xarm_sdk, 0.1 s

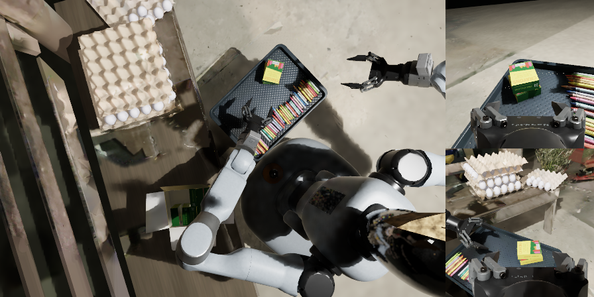R 279 -391 245, 74 35 -57, 41 -91 -2, 85. L 439 -181 39, 27 -84 -46, -96 -25 -12, 85. Camera 404 111 1242, 3 -4 -100, -78 -63 0
right.set_servo_cartesian([278.8, -391.2, 244.9, -178.4, -55.2, 23.1])
right.set_gripper_position(707)
left.set_servo_cartesian([438.5, -180.9, 38.7, -165.8, -61.6, -88.1])
left.set_gripper_position(714)

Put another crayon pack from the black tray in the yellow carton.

right.set_servo_cartesian([278.9, -391.0, 244.9, -178.4, -55.2, 23.1])
right.set_gripper_position(715)
left.set_servo_cartesian([438.4, -220.6, 23.7, -178.4, -65.1, -69.8])
